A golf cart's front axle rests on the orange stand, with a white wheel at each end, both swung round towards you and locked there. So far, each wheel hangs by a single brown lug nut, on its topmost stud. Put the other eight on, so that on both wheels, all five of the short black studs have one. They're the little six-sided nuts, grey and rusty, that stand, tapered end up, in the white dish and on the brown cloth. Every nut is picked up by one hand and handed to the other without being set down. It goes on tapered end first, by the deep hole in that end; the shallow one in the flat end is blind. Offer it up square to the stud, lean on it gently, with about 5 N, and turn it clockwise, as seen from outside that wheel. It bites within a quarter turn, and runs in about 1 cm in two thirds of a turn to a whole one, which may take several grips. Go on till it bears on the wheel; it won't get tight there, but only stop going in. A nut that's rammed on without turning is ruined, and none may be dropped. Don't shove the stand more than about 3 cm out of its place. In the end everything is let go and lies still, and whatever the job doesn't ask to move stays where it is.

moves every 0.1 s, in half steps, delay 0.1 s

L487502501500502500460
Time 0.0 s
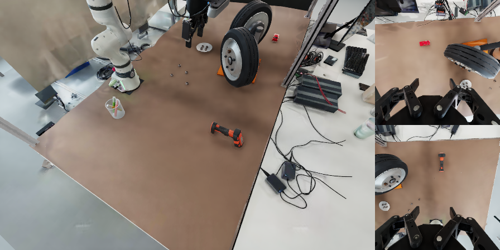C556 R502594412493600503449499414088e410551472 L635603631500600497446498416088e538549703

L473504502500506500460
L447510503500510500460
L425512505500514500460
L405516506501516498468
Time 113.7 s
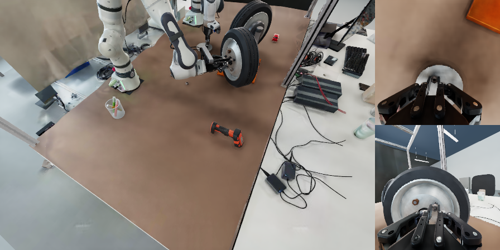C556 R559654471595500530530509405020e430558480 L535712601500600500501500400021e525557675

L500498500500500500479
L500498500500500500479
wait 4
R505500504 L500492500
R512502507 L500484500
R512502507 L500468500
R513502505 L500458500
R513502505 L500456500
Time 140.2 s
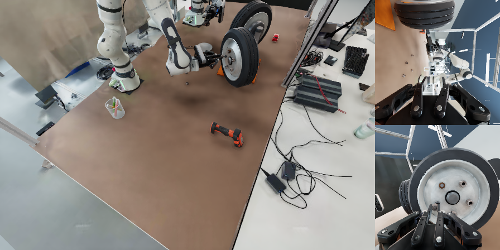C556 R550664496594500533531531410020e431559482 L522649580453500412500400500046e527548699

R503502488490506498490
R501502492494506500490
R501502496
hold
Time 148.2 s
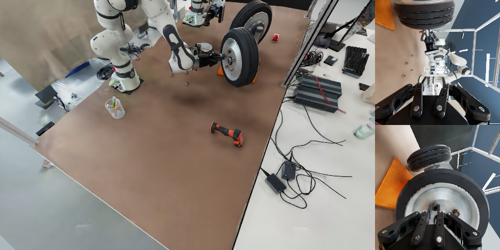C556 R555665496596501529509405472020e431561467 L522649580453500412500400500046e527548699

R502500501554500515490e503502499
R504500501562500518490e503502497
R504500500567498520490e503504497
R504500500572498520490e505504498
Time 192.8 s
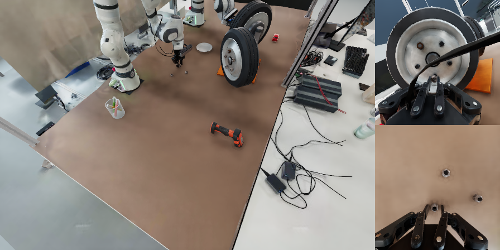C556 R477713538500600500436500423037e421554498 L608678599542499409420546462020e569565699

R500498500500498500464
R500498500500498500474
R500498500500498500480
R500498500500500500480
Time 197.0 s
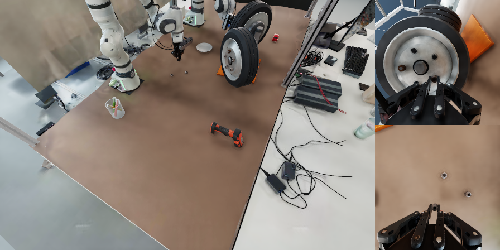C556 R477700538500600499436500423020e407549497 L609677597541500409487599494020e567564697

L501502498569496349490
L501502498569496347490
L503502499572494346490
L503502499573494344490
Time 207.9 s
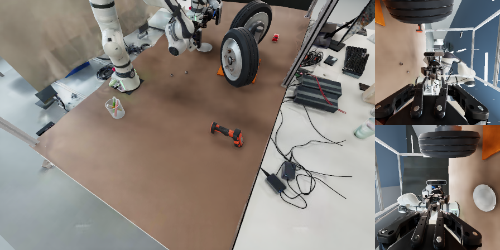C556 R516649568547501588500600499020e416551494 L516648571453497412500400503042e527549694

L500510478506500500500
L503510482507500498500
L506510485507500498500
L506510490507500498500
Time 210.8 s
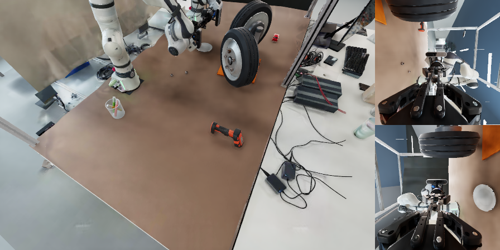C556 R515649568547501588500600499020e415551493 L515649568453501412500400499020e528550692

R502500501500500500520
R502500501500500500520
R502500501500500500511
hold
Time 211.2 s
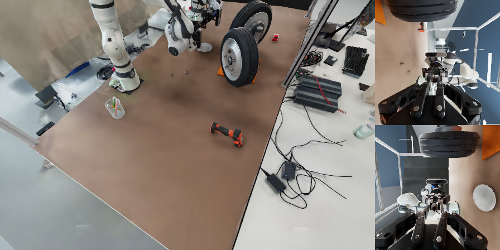C556 R515649568547501588500600499039e415551493 L515649568453500412500400499020e528550692

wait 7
R495502491 L507502514
R490502483 L514502525
R479506466494494509500 L532502545503492508490
R467508448489488517500 L549500560505486515490
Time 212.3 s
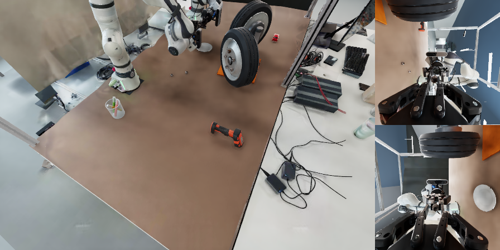C556 R515649567547501588500600499040e415551493 L515650568453501412500400498020e528550692

R451512433483482526500 L566496573506480522490
R444512424479480531500 L574488579506476528490
R446510431480482529500 L568482572505476526490
R440514433478482528500 L571480571502476527490
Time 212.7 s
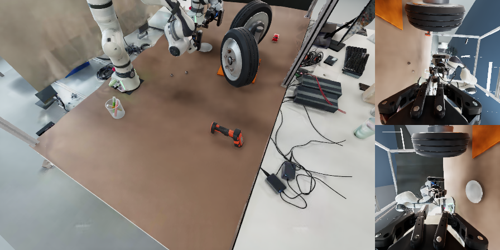C556 R511651560540511591490599493040e411550490 L524654576459503409510401492020e528549695

R437522436476482527500 L576480569500476526490
R431528434476480529500 L582482571500474526490
R447522449481486520500 L564482555499480519490
R446524446481486520500 L565482554498480521490
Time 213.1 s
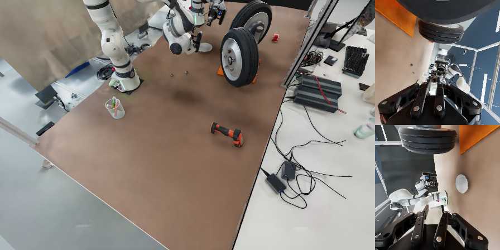C556 R505653552529524593480596482040e406548488 L534655585469504405522403489020e527548700

R442528445479484522500 L567482553497480523490
R436536438473482524500 L578486559497478525490
R449526450480486518500 L561484548497482518490
R449526450478488517500 L563486548497484518490
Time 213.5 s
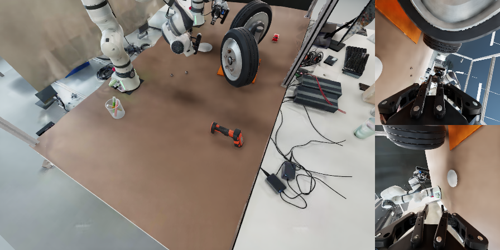C556 R499656545519534592473592472040e403548486 L544656591478503403534406489020e527547702

R445532448476486518500 L566486550496484520490
R437540441470482521500 L579488555495480524490
R450530452477488515500 L561486546495484517490
R451530450475488514500 L562490544494484519490
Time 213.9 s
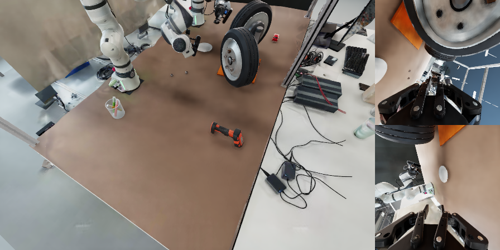C556 R492660539509544589469586460040e401547485 L554657596486503401544410491020e529547704

R448536447471488512500 L567492544494484521490
R439544442466486515500 L580494547495480524490
R450532452474490511500 L563494538494484519490
R448534452472492510500 L566498535494484519490
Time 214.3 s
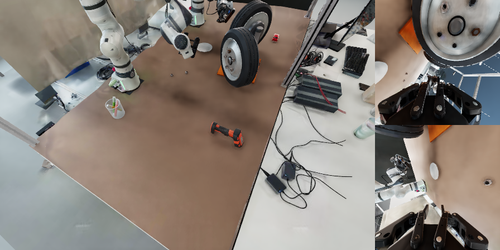C556 R487665533500555584468579448040e399547485 L565658602495503400553415495020e530547705

R444540450468492509500 L570500534494484521490
R439548443464492509500 L584502538493482523490
R449536456471494508500 L568500529493486517490
R450540459468496505500 L575500523491486518490
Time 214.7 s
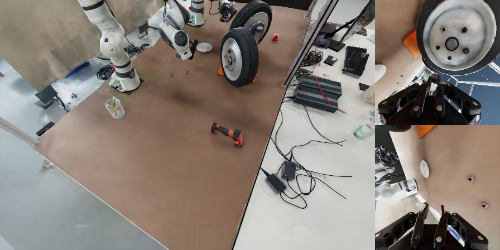C556 R482671528494565576468571437040e397547485 L574659607503503400562422499020e533548705

R447544455464496503500 L581502519492484520490
R441554449460496503500 L595504520491482522490
R450540459469498503500 L576502515492486516490
R452542457470500501500 L582504511491484518490
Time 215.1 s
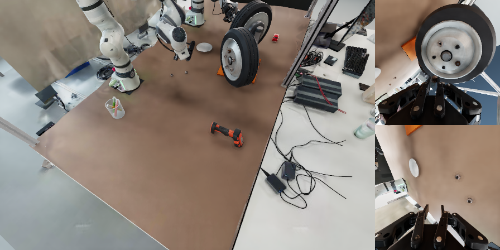C556 R476677523492575566468561427040e393546485 L585660610510503401570429505020e537549704

R451548455466502499500 L588506507490482520490
R447558449460502499500 L601506506490478524490
R453544460468500500500 L583502503492482516490
R453552460464504499500 L587504493490480520490
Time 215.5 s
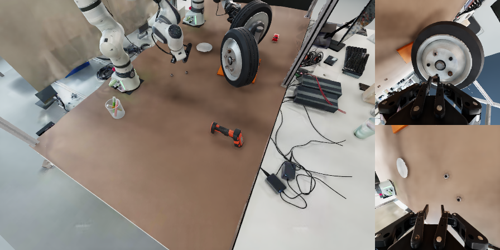C556 R472684518492584554468550419040e390546486 L595662611518502402576437512020e542550702

R458558460462506498500 L587504487489478522490
R458560460462506498500 L583504486489478522490
R460560465461506500500 L572506477489476522490
R469554469462508498500 L558506473489478522490
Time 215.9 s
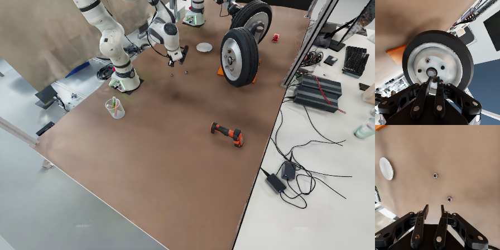C556 R467692515495591540466536413040e389546488 L606662610527501404581446522020e546552699

R476548473464508499500 L546506471492480520490
R480542479470506499500 L536504474493484517490
R483538483472506500500 L530502479495484513490
R487534484472508500500 L526500484496486511490
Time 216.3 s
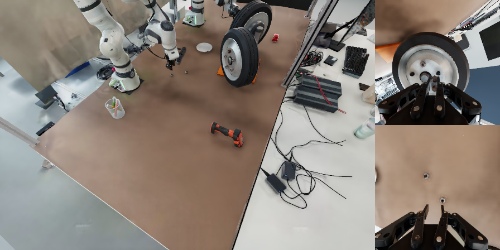C556 R465698512498596526462523410040e389546491 L611663606535500406584456531020e547553697

R487532484472508500500 L522502487496486511490
R489530485472508500500 L520500488496486509490
R489526485477506499500 L519500490497488507490
R491526484474510500500 L516500491479492548490
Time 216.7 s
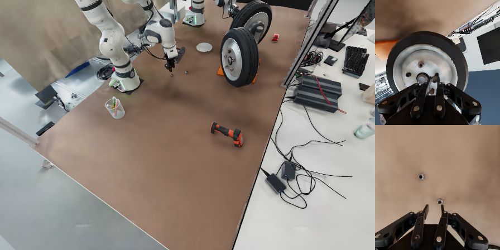C556 R464701512500599514459513410040e392547493 L613663604539500408585462536020e547554696

R491524484470512501500 L515500495460494590490
R493520484476510501500 L515502500446494621490
R492514488485506500500 L516500502437494637490
R494510489494502500500 L517500505434494644490
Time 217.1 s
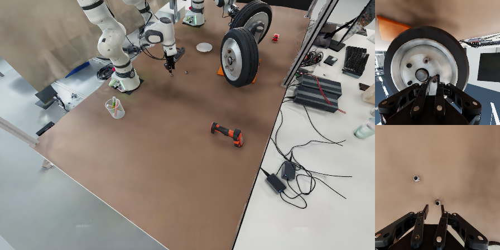C556 R464703511500600502454502411040e393547495 L613663603540500408591507540020e547554695

R496508490 L517500505432494650490
R494508489 L517500505431494651490
R494508489 L516500504428494654490
R493508491 L516500504427494656490
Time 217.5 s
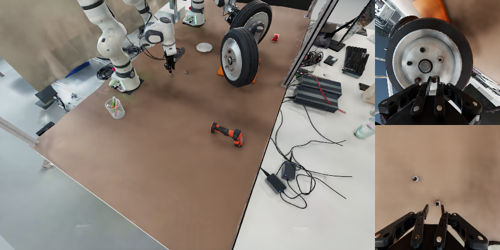C556 R464704511500600501453501412040e394547496 L613663603540500408561575527020e548554696

R496506494 L516500504427494658490
R497502497 L516500504426496660490
L517498505424496664490
L517498505424496666490
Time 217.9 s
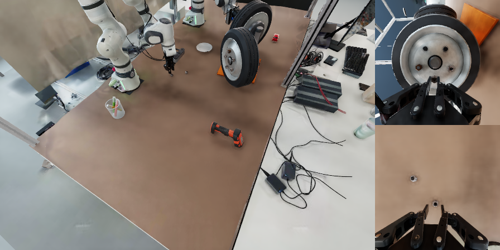C556 R463705510500600500453500412040e395547496 L613663603540500408494600498020e548554697

L516498502423496667490
L516500502441496627490
L514500501462496586490
L516500502479494548490
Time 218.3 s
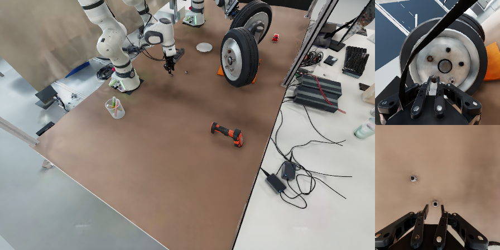C556 R463705510500600500453500412040e395547496 L613663603540500408434570471020e549554697

L514500503489494522490
L514498503494494510490
L516500504498494506490
L516498504499494504490
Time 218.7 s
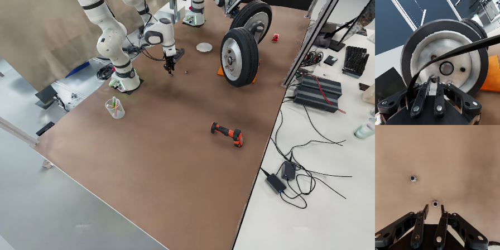C556 R463705510500600500453500412040e395547496 L613663603541500409425558467020e549554697

L514500503
L508498501
L504500501
Le507502505
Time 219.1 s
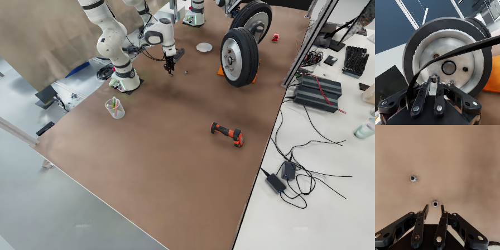C556 R463705510500600500453500412040e395547496 L615663604543500410425556465020e549554698

hold
hold
hold
hold
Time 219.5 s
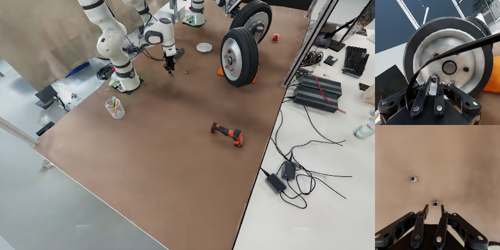C556 R463704510500600500453500412040e394547496 L616663604543500410425556464020e550554698

hold
hold
hold
hold
hold
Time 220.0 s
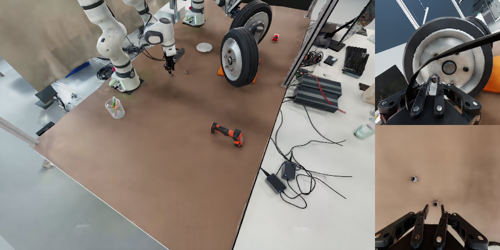C556 R463704510500600500453500412040e394547496 L615663604543500410425556464020e550554698

R497512501499502502500 L504502491
R497524501 L505504483
R497524501499504502500 L505504483
R499530502499506502500 L504504489
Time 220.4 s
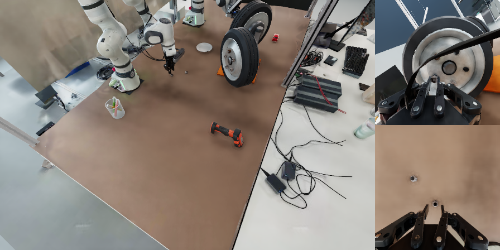C556 R463705510500600500453500411040e395547496 L616663603543500410426557465020e550554698

R501532503502508501500 L502504494
R502534505502508501500 L501502496
R502528505502506501500 L501502496
R502528505 L501500496
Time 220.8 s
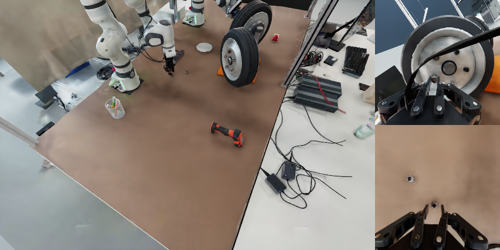C556 R463708509500600499452499412040e399547495 L616663602542500409426557465020e551555698

R502528507 L501498496
R503524508 L501498496e506502507
R503522508 L501498496e508502507
R503520508 L501498496
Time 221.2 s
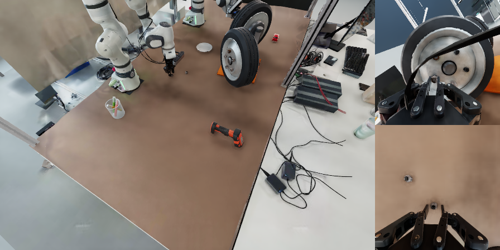C556 R463710509500600498451499413040e403548494 L616663602543500410425557465020e551555698

R505516509 L501498496
R505514509 L501498496
R505512509 L501498496
R505510509 L501498496
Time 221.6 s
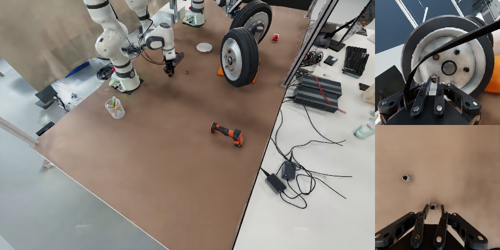C556 R462711509500600498451499413040e405548494 L616663602543500410425557465020e552555699

R507508509 L501498496
R507508509 L501498496
R506508507 L501498496
R506506507 L501498496
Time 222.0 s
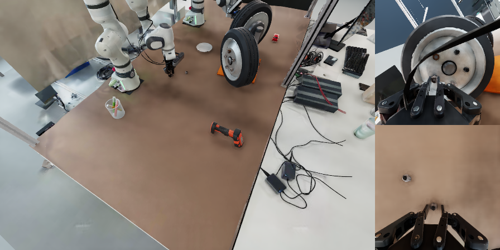C556 R462712509500600499451499413040e406549493 L616663602543500410425557465020e552555699

R504504506 L501498496
R503502503 L501498496
L501498496
L501498496
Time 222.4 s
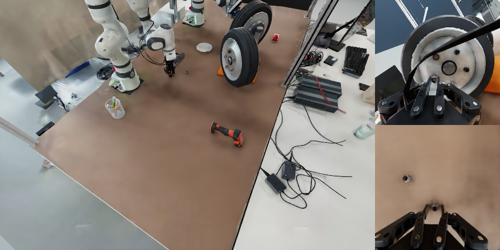C556 R463713510500600500450500413040e408549493 L616663602543500410425557465020e552555699

L501498496
L501498496
L501498496
L501498496
L501498496
L501498496
L501498496
L501498496
L501498496
L501498496
L501498496
L501498496
L501498496
R499498497500500500460 L501498496
R498498499500500500460 L501498496
